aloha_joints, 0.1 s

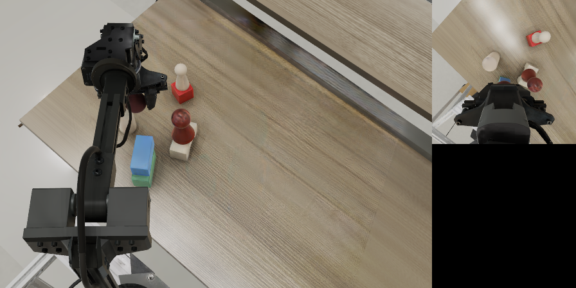R joints 42 3 13 -1 72 -9, 232 201 141, 0 3 -100, 76 -65 -1, 32. Camera 7 -146 833, 32 27 -91, 65 -76 0
[0.727, 0.061, 0.232, -0.020, 1.262, -0.164, 0.64]

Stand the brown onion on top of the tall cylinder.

[0.819, 0.186, 0.106, -0.024, 1.272, -0.125, 0.51]
